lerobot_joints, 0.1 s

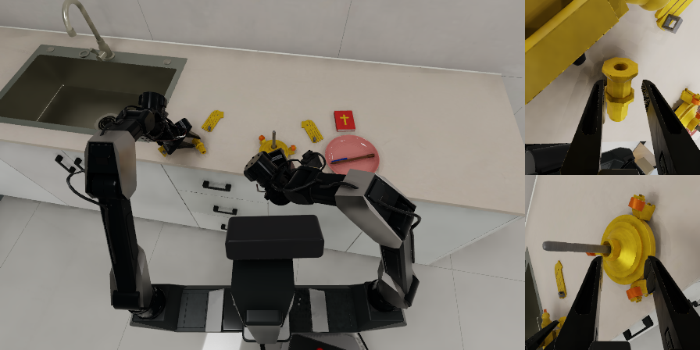R joints 57 114 -79 18 -52 108, 348 -66 92, 85 -14 -50, -51 -42 -75, 32. L joints -3 126 -103 40 -28 -43, 465 223 31, 33 -50 -80, 43 -68 60, 32. Camera -115 -7 798, 50 1 -87, -2 -100 -2
{"right_j1.pos": 56.5, "right_j2.pos": 114.5, "right_j3.pos": -79.0, "right_j4.pos": 18.4, "right_j5.pos": -51.7, "right_j6.pos": 107.8, "right_grip.pos": 30, "left_j1.pos": -2.9, "left_j2.pos": 126.1, "left_j3.pos": -102.8, "left_j4.pos": 39.6, "left_j5.pos": -28.4, "left_j6.pos": -42.8, "left_grip.pos": 30}

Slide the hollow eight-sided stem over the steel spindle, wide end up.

{"right_j1.pos": 56.5, "right_j2.pos": 114.5, "right_j3.pos": -79.0, "right_j4.pos": 18.4, "right_j5.pos": -51.7, "right_j6.pos": 107.8, "right_grip.pos": 29, "left_j1.pos": -3.4, "left_j2.pos": 126.5, "left_j3.pos": -102.1, "left_j4.pos": 38.8, "left_j5.pos": -27.9, "left_j6.pos": -42.8, "left_grip.pos": 30}
